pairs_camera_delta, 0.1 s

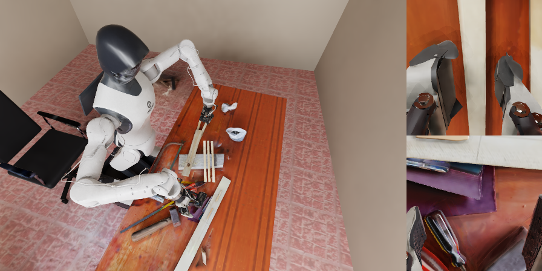R -52 371 1030, 49 68 55, -38 73 -57, 78. L 24 -106 1547, -8 75 65, -93 -29 22, 27. Camera 1170, 0 -62 -79

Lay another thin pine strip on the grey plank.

R: position x=+0 y=+0 z=+0 grip=+1 | L: position x=+2 y=+5 z=+4 rotation rx=+0.0 ry=+0.3 rz=-0.2 grip=-27
